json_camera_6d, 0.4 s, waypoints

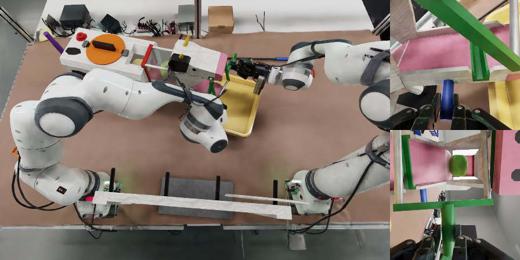R 181 -316 942, -93 -30 20, -8 -36 -93, 21. L 7 -141 969, -23 -55 80, 81 35 47, 18. Camera 1040, -2 -35 -94
{"right": {"position": [0.181, -0.316, 0.942], "rotation": [-0.354, 0.881, -0.312, -0.079, -0.361, -0.929], "gripper": 0.021}, "left": {"position": [0.007, -0.141, 0.969], "rotation": [0.540, -0.757, -0.369, 0.811, 0.351, 0.468], "gripper": 0.018}}

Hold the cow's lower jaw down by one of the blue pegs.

{"right": {"position": [0.173, -0.317, 0.955], "rotation": [-0.175, 0.924, -0.341, 0.101, -0.328, -0.939], "gripper": 0.000}, "left": {"position": [-0.004, -0.133, 0.997], "rotation": [0.565, -0.764, -0.312, 0.785, 0.381, 0.488], "gripper": 0.000}}
